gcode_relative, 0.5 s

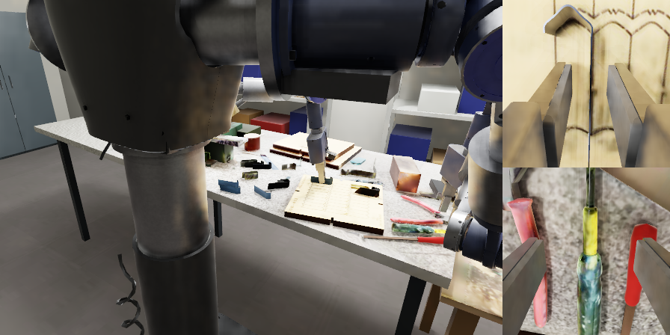R 490 -455 70, 0 7 -100, -89 -46 -3, 47. L 571 -69 40, 5 -20 -98, -97 -24 0, 19. Camera -393 -412 503, 76 51 -39, 56 -83 1

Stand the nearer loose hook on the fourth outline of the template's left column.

T1 G91 G1 X0.0 Y0.0 Z0.0 A0.0 B0.0 C0.0 S46.0
T2 G91 G1 X-1.3 Y-2.3 Z17.8 A0.0 B-0.1 C0.1 S18.0
